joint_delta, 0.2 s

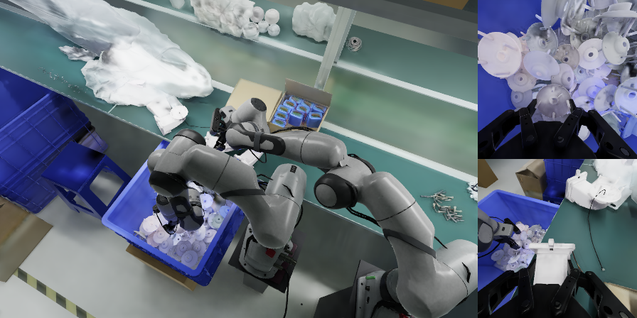R joints 58 76 20 -47 10 143 -59, 277 623 434, -20 51 -84, 93 35 0, 70. L joints 95 72 -4 -114 -35 187 59, -61 659 123, 0 0 -100, 93 -36 0, 76. Camera -329 188 1528, 46 23 -86, 45 -89 0

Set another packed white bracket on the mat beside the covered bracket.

R498499501494501505498510 L500500500500500500500459
